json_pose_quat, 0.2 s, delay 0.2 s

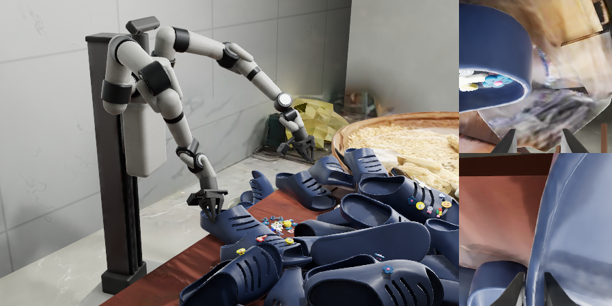R 349 -228 60, 36 -50 -79, 52 81 -27, 10. L 525 347 88, 39 8 -92, -66 72 -22, 25. Camera 934 -1642 844, -33 88 -34, 94 35 0
{"right": {"position": [0.349, -0.228, 0.060], "rotation": [0.249, 0.228, 0.918, -0.208], "gripper": 0.010}, "left": {"position": [0.525, 0.347, 0.088], "rotation": [0.202, -0.374, 0.904, -0.038], "gripper": 0.025}}

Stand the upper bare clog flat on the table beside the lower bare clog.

{"right": {"position": [0.347, -0.226, 0.057], "rotation": [0.247, 0.224, 0.920, -0.205], "gripper": 0.030}, "left": {"position": [0.527, 0.340, 0.086], "rotation": [0.204, -0.363, 0.908, -0.043], "gripper": 0.026}}
